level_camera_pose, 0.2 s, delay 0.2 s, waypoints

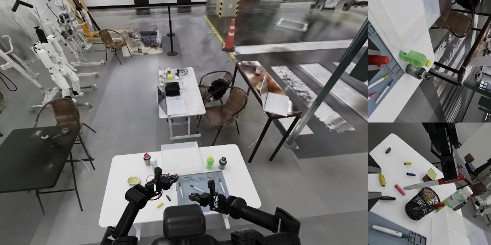R 30 1152 449, -84 40 37, 54 58 61, 25. L -78 1108 560, 73 36 57, 68 -32 -66, 12. Camera 1349, -1 71 70, 100 2 0
R508788362416540537554558561025 L480777390573536557568468434012

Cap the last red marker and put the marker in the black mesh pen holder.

R508788361417541537555558560026 L463777405565531570573499432000
